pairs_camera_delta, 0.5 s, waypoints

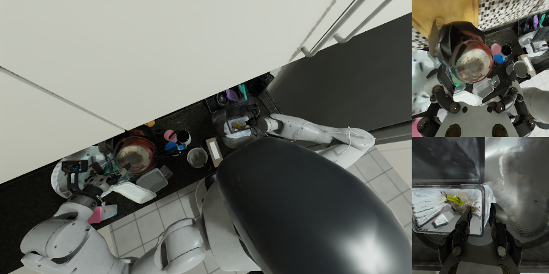R 314 -112 925, -18 -16 97, 95 -27 13, 39. L -374 112 523, 6 -61 79, 99 -6 -12, 119. Camera 886, -1 -26 -97

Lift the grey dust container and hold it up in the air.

R: position x=-15 y=-10 z=-67 rotation rx=-1.0 ry=+0.1 rz=-0.3 grip=+8 | L: position x=+74 y=-45 z=+18 rotation rx=-9.4 ry=+17.6 rz=-2.7 grip=-11
